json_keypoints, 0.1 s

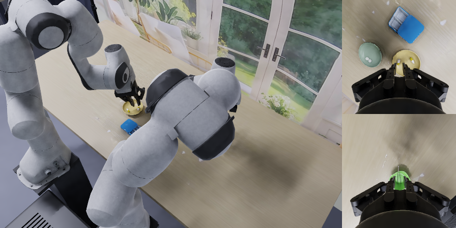R 507 -224 114, -2 3 -100, -88 -48 0, 26. L 423 144 51, 12 -13 -98, -63 75 -17, 20. Camera -221 -588 1122, 50 40 -77, 62 -78 0
{"right": {"points": [509.0, -228.0, 233.5, 527.0, -213.5, 113.5, 486.6, -235.4, 113.6]}, "left": {"points": [409.0, 160.1, 169.0, 410.3, 159.3, 47.4, 435.5, 129.3, 54.4]}}

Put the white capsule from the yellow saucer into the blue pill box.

{"right": {"points": [520.5, -242.8, 225.6, 539.7, -229.2, 105.7, 500.0, -252.6, 105.6]}, "left": {"points": [408.0, 159.9, 169.6, 409.2, 159.0, 47.9, 434.4, 128.9, 54.9]}}
